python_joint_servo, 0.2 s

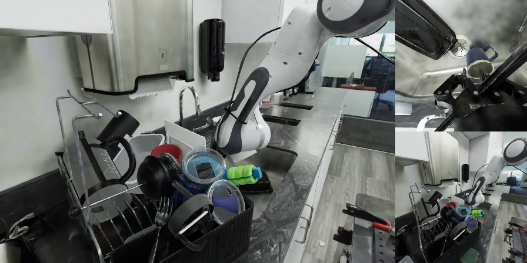R joints -11 49 3 -111 15 187 -15, 685 -136 125, 44 -8 -89, 20 98 1, 42. Camera 248 568 586, 54 -77 -35, -82 -58 0
arm.servo_j([-0.200, 0.856, 0.045, -1.940, 0.257, 3.259, -0.261])
arm.gripper.move(0.042)

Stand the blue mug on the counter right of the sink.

arm.servo_j([-0.200, 0.835, 0.039, -1.966, 0.275, 3.282, -0.239])
